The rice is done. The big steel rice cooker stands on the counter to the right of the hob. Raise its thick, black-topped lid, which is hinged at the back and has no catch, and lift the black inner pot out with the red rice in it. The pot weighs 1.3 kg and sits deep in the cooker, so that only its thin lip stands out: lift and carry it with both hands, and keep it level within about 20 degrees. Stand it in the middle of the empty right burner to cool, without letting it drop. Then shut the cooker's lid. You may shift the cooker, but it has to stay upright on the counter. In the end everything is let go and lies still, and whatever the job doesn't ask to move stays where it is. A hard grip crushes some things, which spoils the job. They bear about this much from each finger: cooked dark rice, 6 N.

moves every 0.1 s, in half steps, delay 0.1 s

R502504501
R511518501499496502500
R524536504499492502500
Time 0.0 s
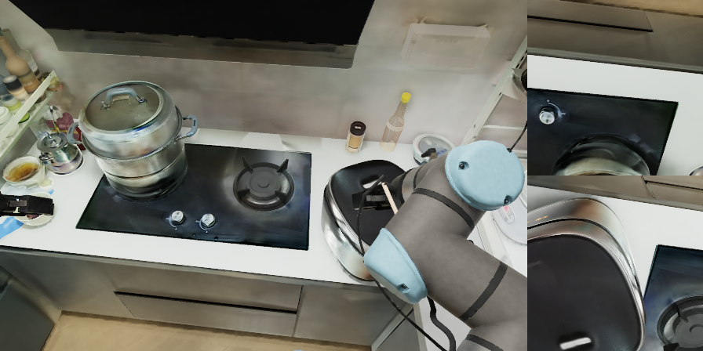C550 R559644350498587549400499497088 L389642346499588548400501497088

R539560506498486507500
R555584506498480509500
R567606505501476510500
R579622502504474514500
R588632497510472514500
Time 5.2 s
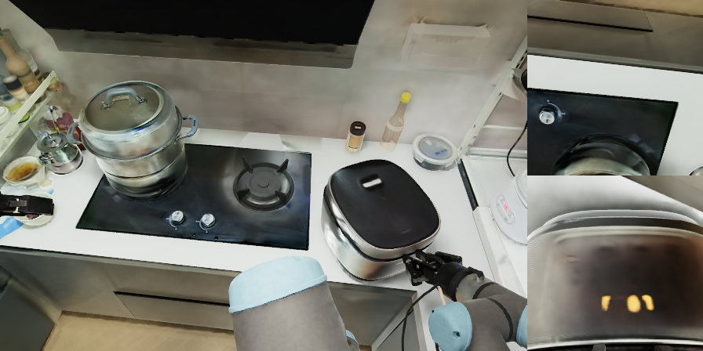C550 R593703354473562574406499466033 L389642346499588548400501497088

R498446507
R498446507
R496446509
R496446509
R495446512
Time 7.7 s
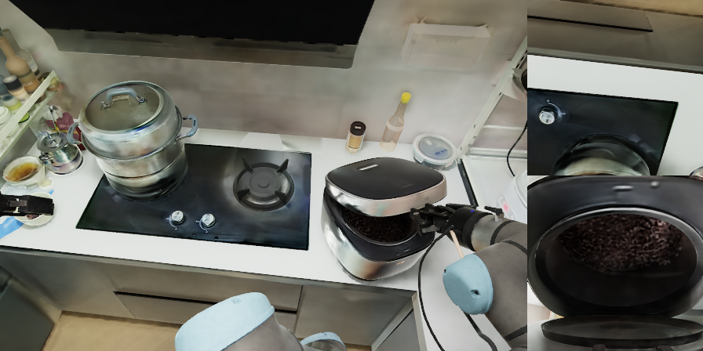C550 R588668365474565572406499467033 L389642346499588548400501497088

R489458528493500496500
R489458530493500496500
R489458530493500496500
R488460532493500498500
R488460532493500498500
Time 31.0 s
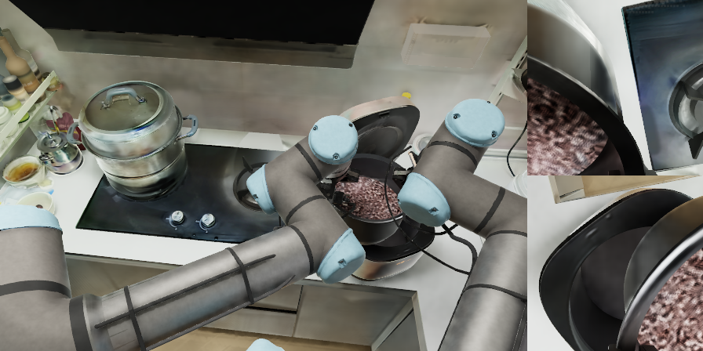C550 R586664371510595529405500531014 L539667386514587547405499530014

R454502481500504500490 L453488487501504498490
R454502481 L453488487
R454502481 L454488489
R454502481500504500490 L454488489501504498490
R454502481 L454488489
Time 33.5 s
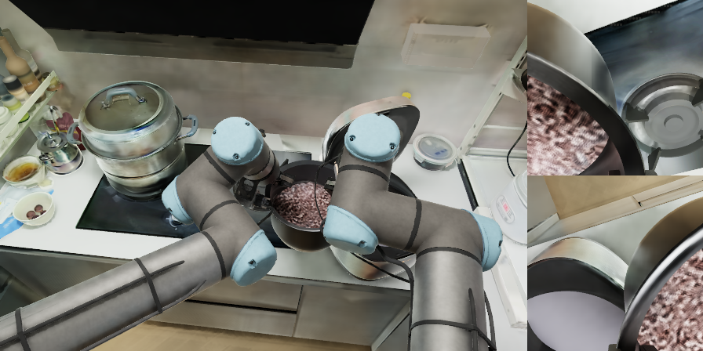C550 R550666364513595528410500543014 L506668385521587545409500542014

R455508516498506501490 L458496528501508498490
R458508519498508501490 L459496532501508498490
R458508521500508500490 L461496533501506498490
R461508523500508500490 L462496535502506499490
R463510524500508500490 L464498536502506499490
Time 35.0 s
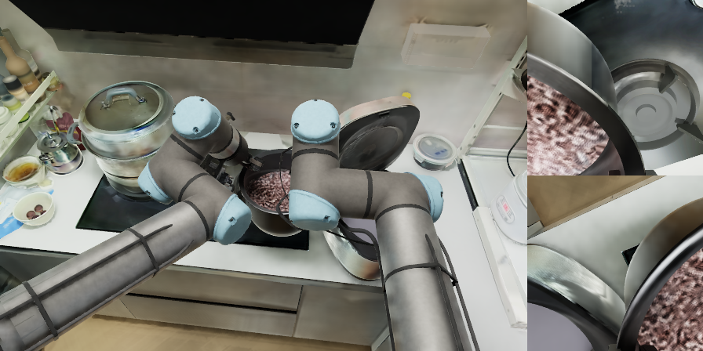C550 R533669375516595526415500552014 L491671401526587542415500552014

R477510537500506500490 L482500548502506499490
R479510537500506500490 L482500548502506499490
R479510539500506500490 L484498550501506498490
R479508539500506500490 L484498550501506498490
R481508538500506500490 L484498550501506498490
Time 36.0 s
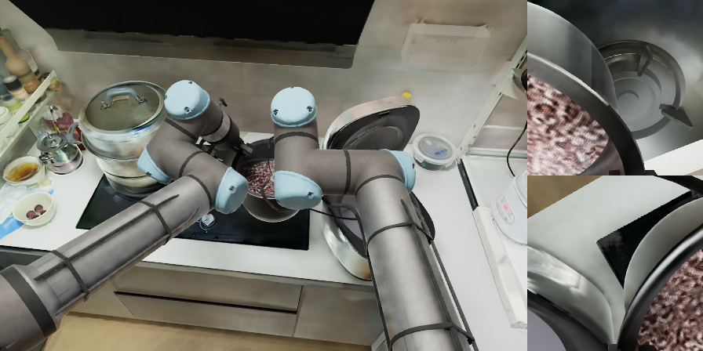C550 R526672387518595525419500558014 L486674415529587541418500558014

R484512540 L489500551502506499490
R485512539500506500490 L489502551
R486512541 L488502549502506499490
R486514541498506501490 L489502551
R486514541 L489502551
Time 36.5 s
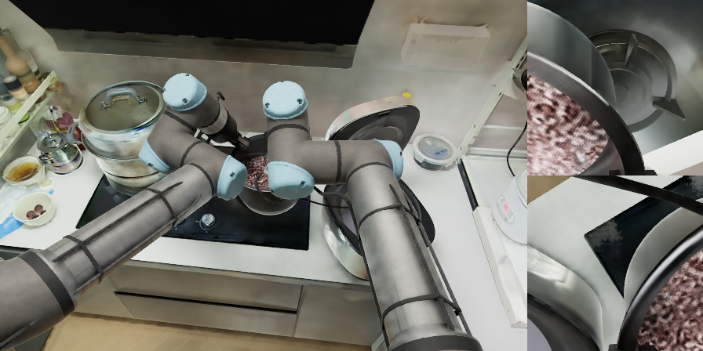C550 R524673392519595525420500560014 L485675422530587540420500560014

R488514542 L490502550499504498490
R488514540500504500490 L490502550499504498490
R490514542 L492504550
R490516542500504500490 L492504550502504499490
R490516542 L492504550
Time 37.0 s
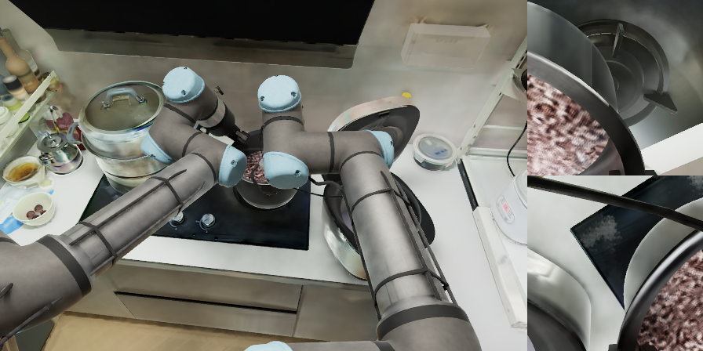C550 R522675399519595524422500562014 L484677430531587539421501562014

R490516542500504500490 L492504550502504499490
R493518543 L494504549
R493518543500504500490 L495506551
R493518543 L495506551502504499490
R495518543 L497506550
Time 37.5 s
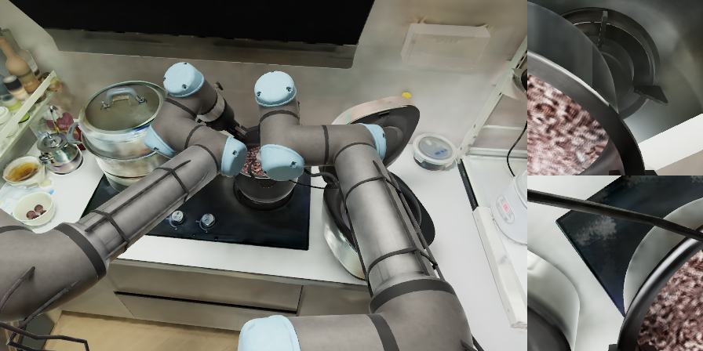C550 R521677405519595524423500564014 L483679437532587538423500563014

R495520545498504501490 L496508549
R497520544 L496508549
R497520544 L496508549
R497520544 L498510548
R497522544 L498512548
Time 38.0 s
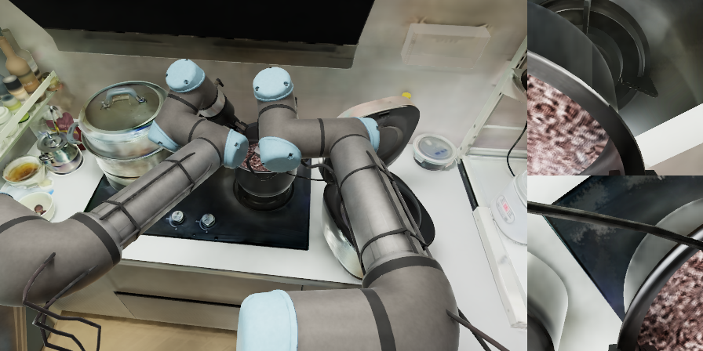C550 R520680411520595523424500565014 L483682443532587538423500564014

R499524544 L498514546
R499526544 L498514546
R499528542 L498516546
R498532540 L497518542
R500534537 L498522540
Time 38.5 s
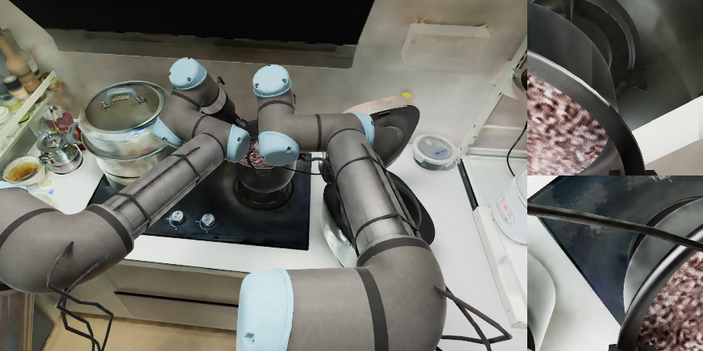C550 R520684418520595523424500565014 L483685450532587538423500564014

R499536535 L498524538
R498536533 L499522535
R499530527 L497516530
R499530521 L498516523
R500530516 L499516519
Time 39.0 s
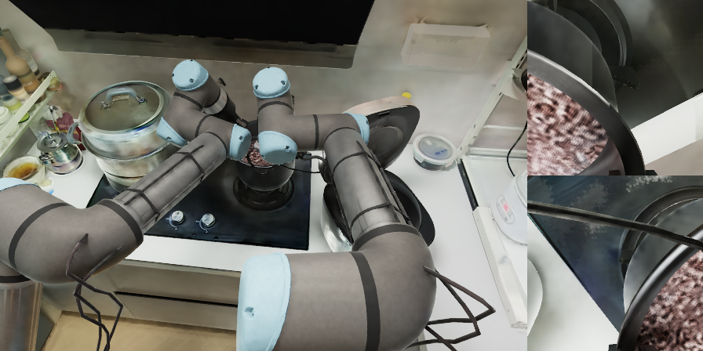C550 R520688423520595523424500565014 L483690455532587538423500564014

R500530515 L500516516
R501530512 L500516515
R501528510 L499516513
R500528508 L501514510
R500526508 L501512510
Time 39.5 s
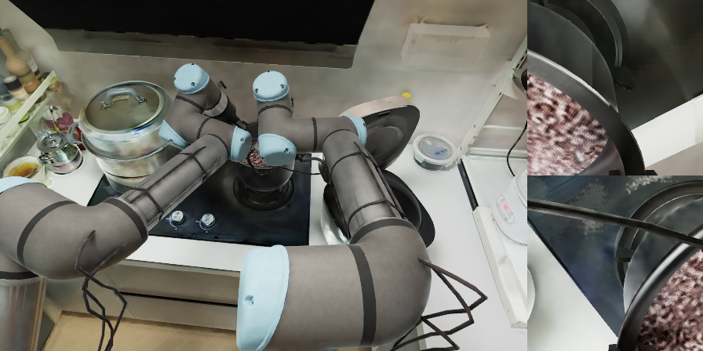C550 R520692425520595523424500565014 L482694457532587538423500564014

R502522506 L500510508
R501522504 L500508506
R501520502 L499508504
R501520502 L499506504
R500518500 L501506502
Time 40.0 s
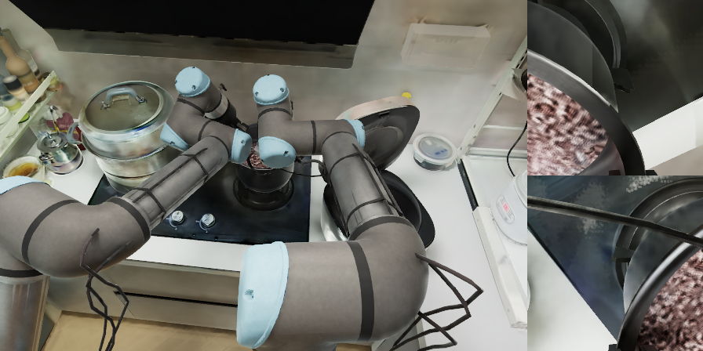C550 R520694426520595523424500565014 L483696458532587538423500564014

R500518500 L501504502
R500516500 L501504502
R500516500 L501502502
R500514500 L501502502
R500514500 L501502502
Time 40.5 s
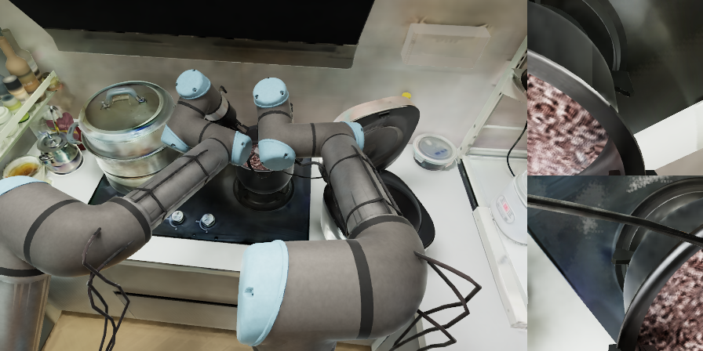C550 R520696426520595523424500565014 L483698458532587538423500564014

R500514500 L501502502
R500514500 L501502502
R500514500
R500512500 L501500502
R500512500 L501500502
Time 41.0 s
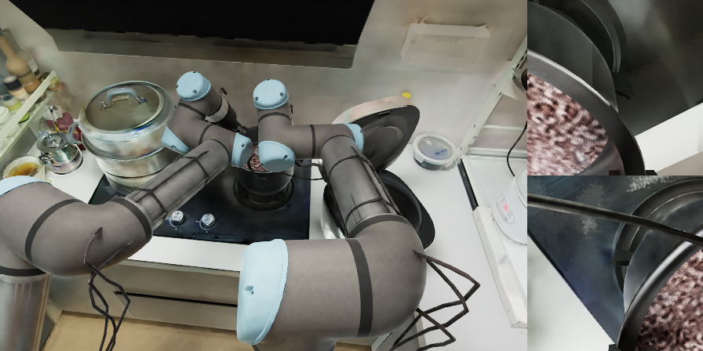C550 R520698426520595523424500565014 L483699458532587538423500564014

R500512500 L501500502
R500514500 L501502502
R500512500
R499512498
R499512498
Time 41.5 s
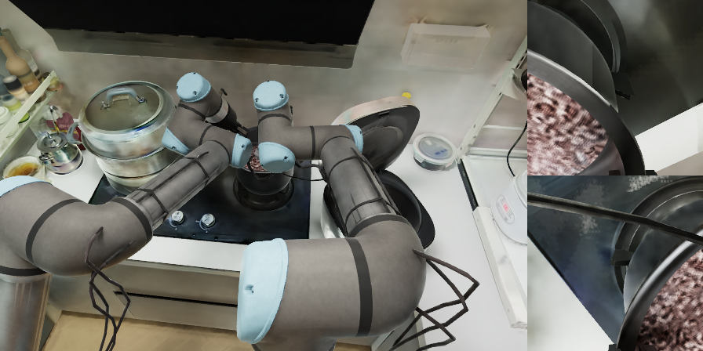C550 R520698426520595524424500565014 L483700458532586539423500564014

R499510498
R499510498
R499510498
R499510498
R499510498
R499510498
R499510498
R499510498
R499510498
R499510498
R499510498
R499506498498500499523 L500500500500502500523
R499502498498500499523 L500498500500502500523
R499500498498500499523 L500498500500502500523
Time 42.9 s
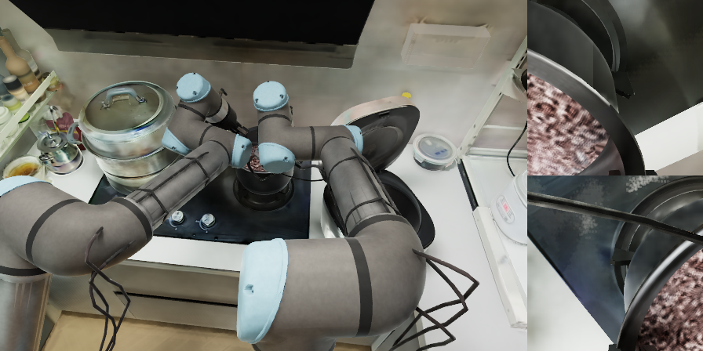C550 R520698426520595524424500565014 L483700458532586539423500564014

R499498498500500500523 L500498500500502500523
R500492500500500500520 L498490501500500500515
R502488499500500500505 L498482501
R499478498 L496472499
R498466499 L496460499
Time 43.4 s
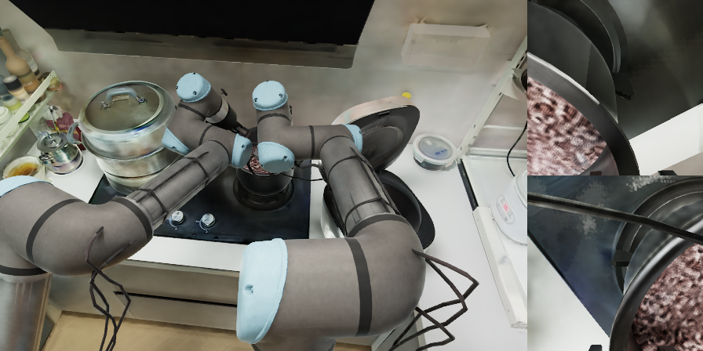C550 R520698426520595523424500565037 L483700458532587538424500565037

R495460497 L495450497
R495456497 L495444497
R488456495 L490444492
R484456494 L485446490
R479458491 L480448487
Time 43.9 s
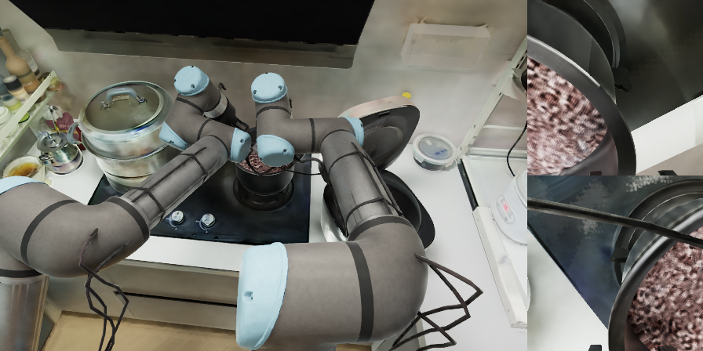C550 R519692425520595523424500565038 L482695457532587538424500565037

R477460492 L477450485
R481470492 L480462489
R486478495 L485474491
R493488496 L490482494
R498494499 L495488495
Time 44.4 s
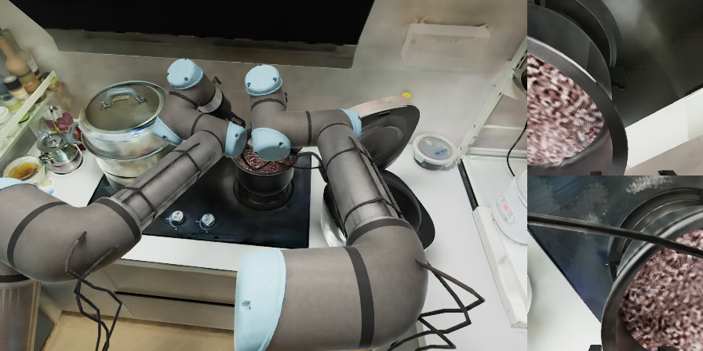C550 R516687424520595523424500565038 L479689456532587538424500565037

L497490497
L499494498
hold
hold
hold
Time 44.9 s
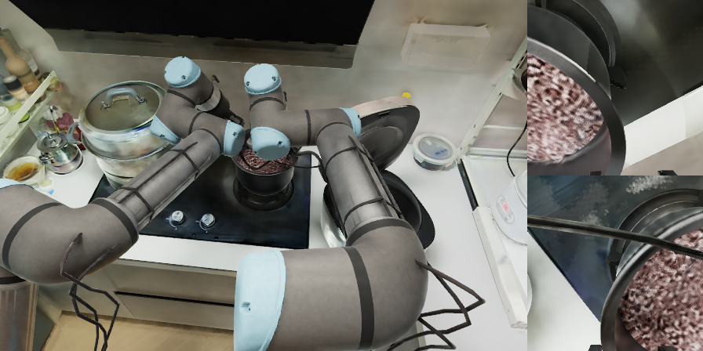C550 R516687424520595523424500565038 L479687455533586539424500564037

L501504502
L501504502
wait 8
R501488502502496499500
R508456508508488500500
R517410518516474500500
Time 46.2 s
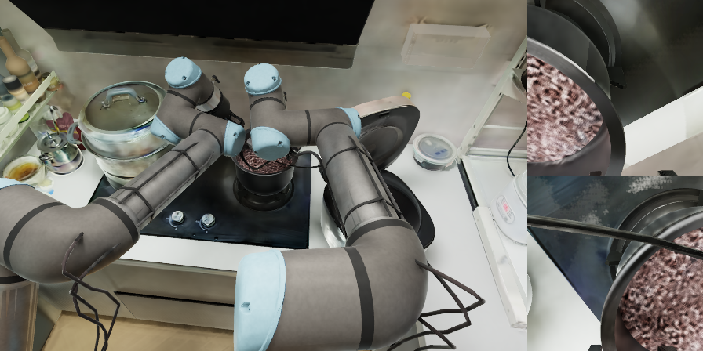C550 R516686424520595523424500565038 L479688455533586538424500564037

R529356525526458497500
R538308527535446493500
R545270523544436486500
R549252514546434480500
R549252504547436475500
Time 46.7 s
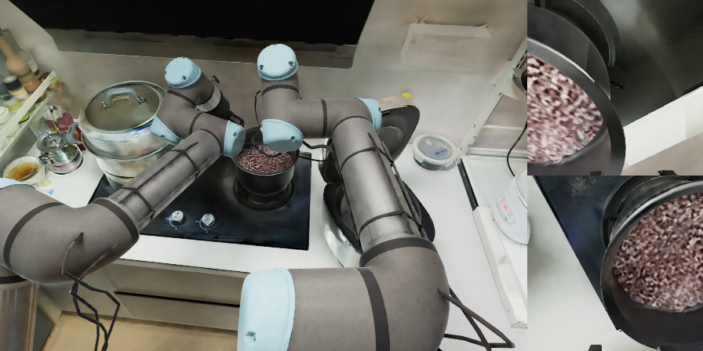C550 R520664428515590540412494546038 L479688456533586538424500564037

R542278495542444472500
R533326491533458477500
R521382492523472484500
R513430494514484490500
R505464497507490494500
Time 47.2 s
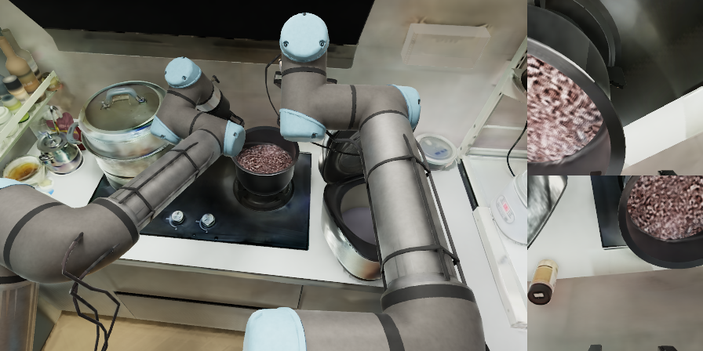C550 R526635428512579561402498521038 L479688456533586538424500564037

R504482499503496497500
R502492499
R500496500
hold
hold
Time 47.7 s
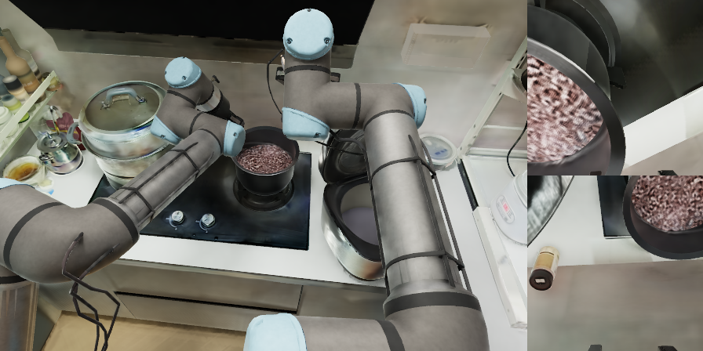C550 R527631427512577563402500518038 L479688455532586538424500564037

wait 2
R511504501500494500500 L501494489
R521508503500488500500 L501490479
R532512504500482500500 L502486468
R540516504500478500500 L502482462
R544516503500478500500 L503480458
R544518503500476500500 L503478456
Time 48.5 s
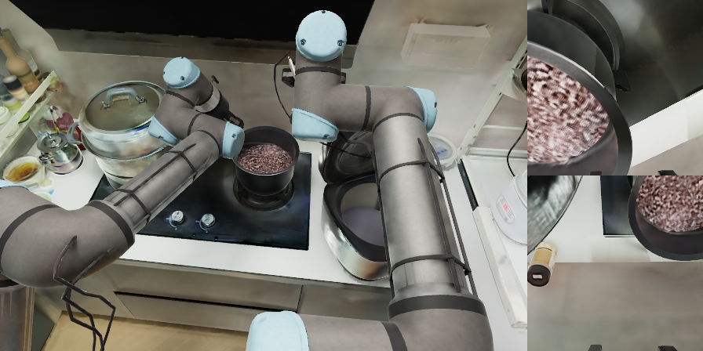C550 R530632428508577564401500512038 L479686452532586538424500564037

R546518502500476500500 L503478456
R546518502500476500500 L503478456
R546518502500476500500 L503480456
R546516502500476500500 L503480456
R546516502500476500500 L503480456
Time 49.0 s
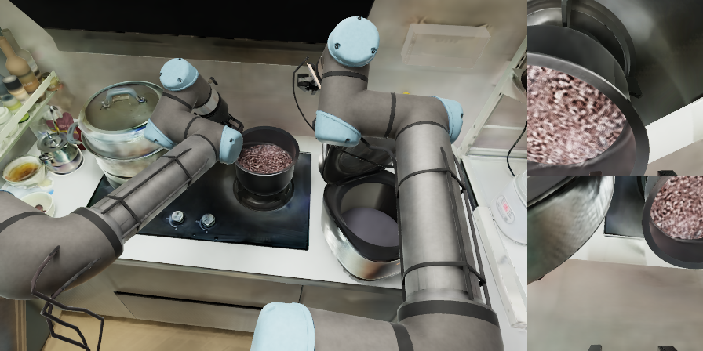C550 R538634428499577564400500498038 L479682445532586538424500564037

R546516502500476500500 L503480456
R548516500498476501500 L501478456
R547516498498476501500 L501478456
R547516496498476501500 L500478454
R547516496501476502500 L502478454
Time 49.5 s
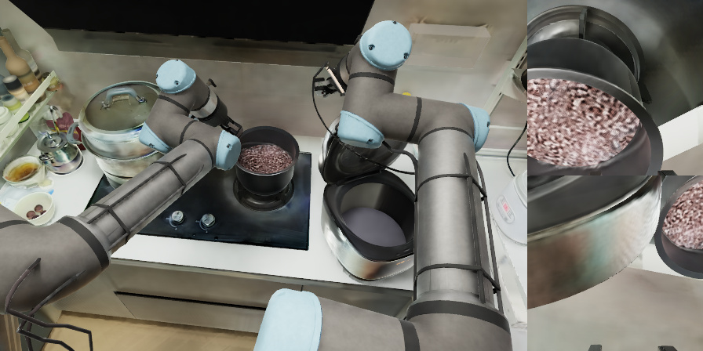C550 R544636429492577564401500487038 L479679439532586538424500564037

R547516492501476502500 L502480454
R547516490501476502500 L503480456
R546514486498476501500 L503480456
R545512484498476501500 L503480456
R539508477498480501500 L503480456
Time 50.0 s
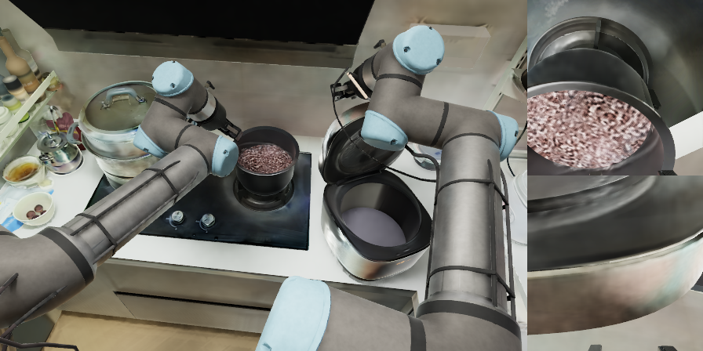C550 R551638427484577562403500475038 L479676433533586539424500564037

R536504472498486499500 L502480454
R533502467498490499500 L502480454
R527500462496492499500 L500480454
R524502458496494499500 L501480456
R521504455494496500500 L501480456
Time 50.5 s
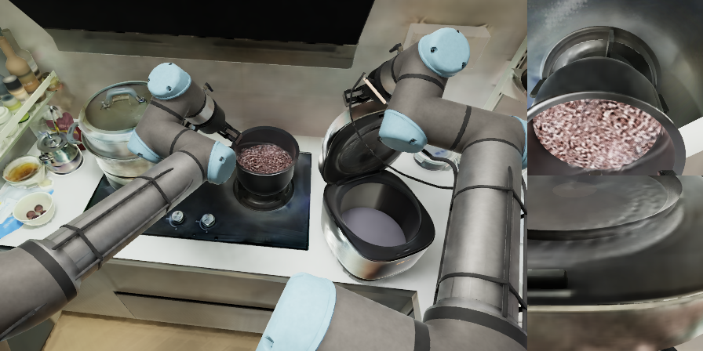C550 R556638423479578560406500467038 L479673426533586539424500564037

R519504454494498500500 L501480456
R518506452493500498500 L502480454
R520508451493500498500 L502480454
R520510451493500498500 L502480454
R520512451493500498500 L502480454
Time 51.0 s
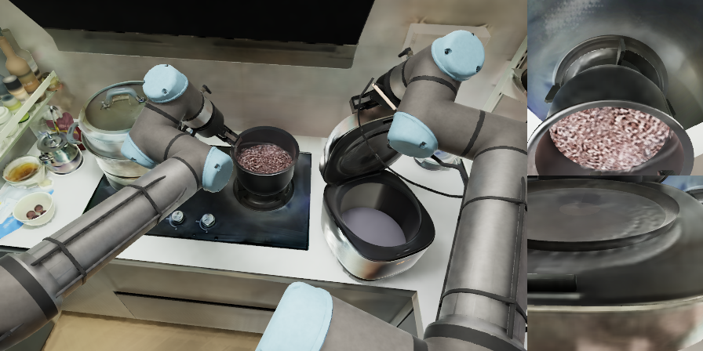C550 R559638417479579557406500466038 L479669419533586539424500564037

R520512451493502498500 L501480456
R520514451491502498500 L502486467
R518516452491502498500 L500492477
R518516452491500498500 L501496487
R518516452491500498500 L502500493
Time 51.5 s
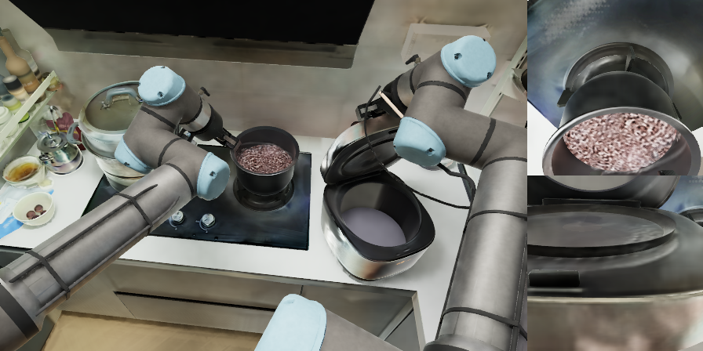C550 R562639409480581555406500466038 L479666414533586539424500564037

R518518452493500498500 L501500496
R518520452493500498500
R518520452493500498500
R519520454493500498500
R519522454493500498500
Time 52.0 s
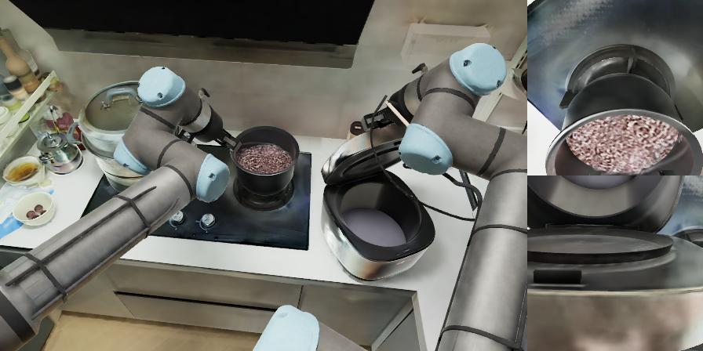C550 R564641402481583552406500466038 L479666413533586539424500564037

R519522454491500498500
R519524454492502500500
R517524454492502500500
R517526454494502500500
R517526454493500498500
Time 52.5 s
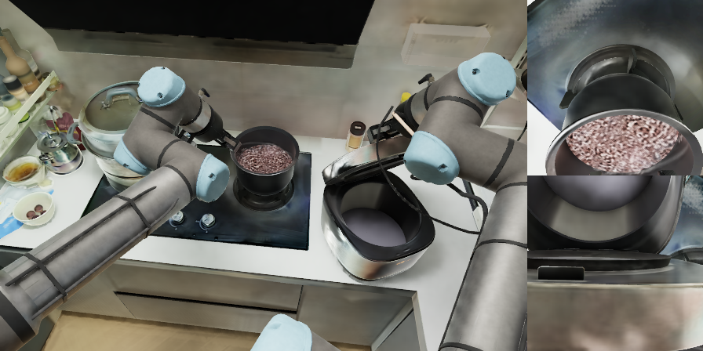C550 R566643396482585550406500466038 L479666413532586539424500564037

R517526454493500498500
R517528454493500498500
R517528456
R515530457
R516530459
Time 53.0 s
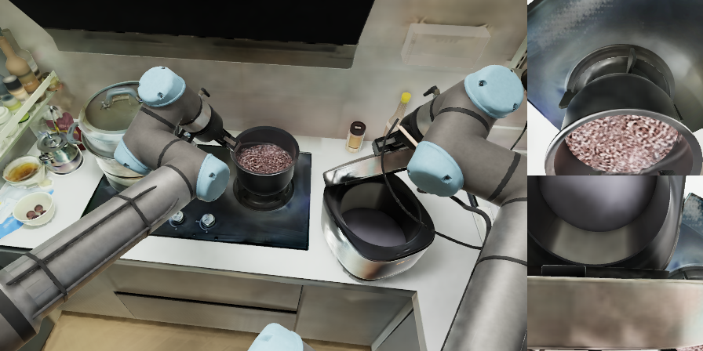C550 R569647389483587547406500466038 L479666413532586539424500564037

R516530459
R516532459
R514532459
R514534459
R515534461
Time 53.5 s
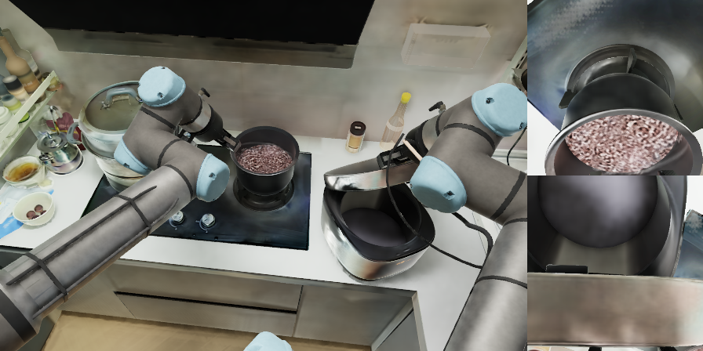C550 R571651384483587547406500466038 L479666413532586539424500564037

R513534462
R513536463
R513536463
R513536463
R514538465
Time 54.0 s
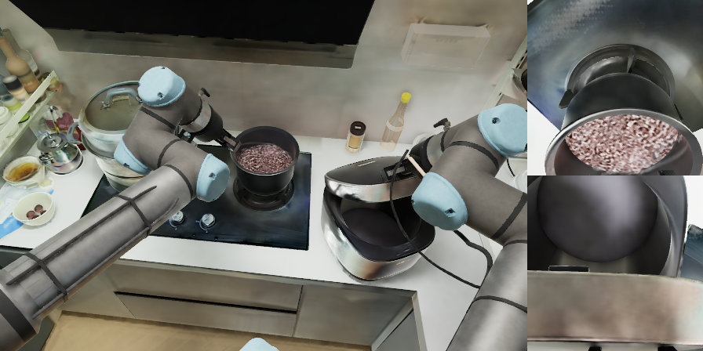C550 R573655378483587547406500466038 L479666413533586539424500564037

R512540466
R512540466
R512540468
R510542468
R511542470
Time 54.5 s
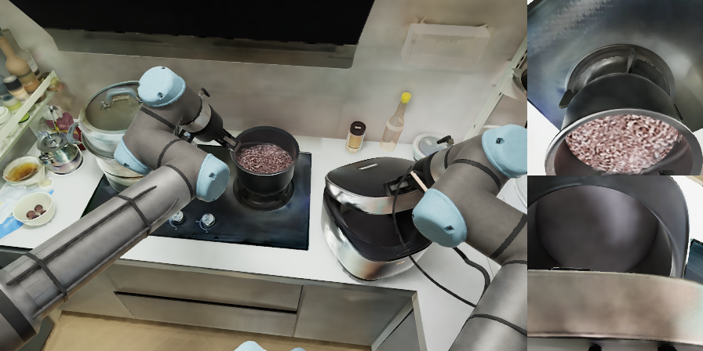C550 R575660373483587547406500466038 L479666413533586539424500564037

R511544470
R511544470
R509544473
R509544473
R509546473
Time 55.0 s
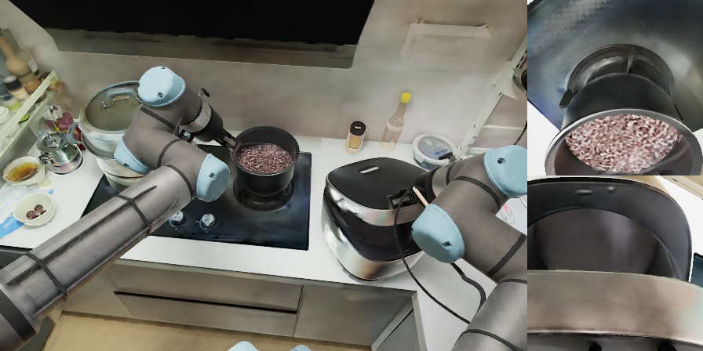C550 R577666369483587547406500466038 L479666413533586539424500564037

R508546475
R508546475
R508548477
R507548478
R507548480
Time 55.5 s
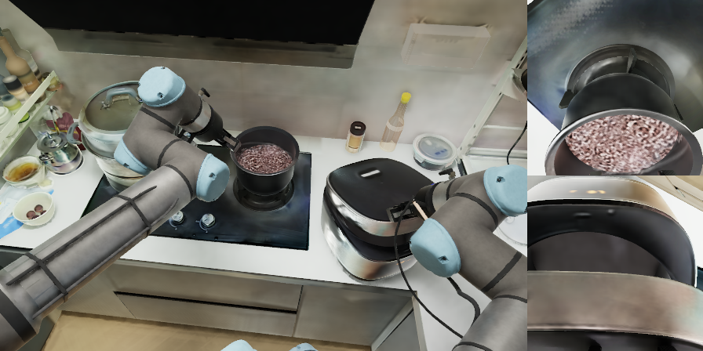C550 R578673365483587547406500466038 L479666413533586539424500564037

R507548480
R506550482
R506550482
R506550482
R506550484
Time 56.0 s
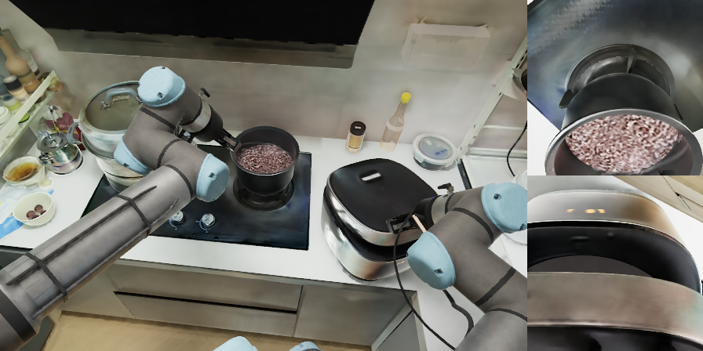C550 R579680362484587547406500466038 L479666413533586539424500564037

R504550484
R505550486
R505552486
R503548489
R503544489
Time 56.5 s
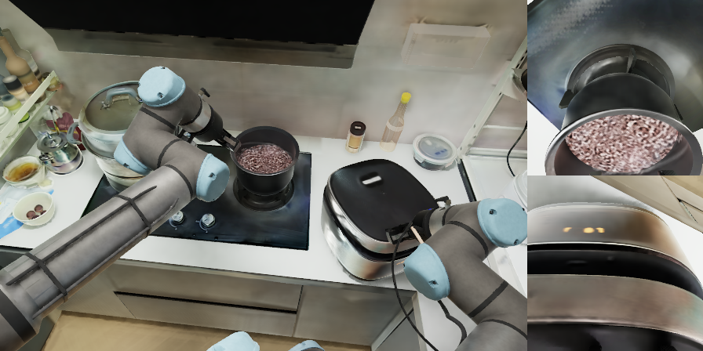C550 R580686360484587547406500466038 L479666413533586539424500564037

R502538491
R500534494
R501530496
R501528496
R499524496
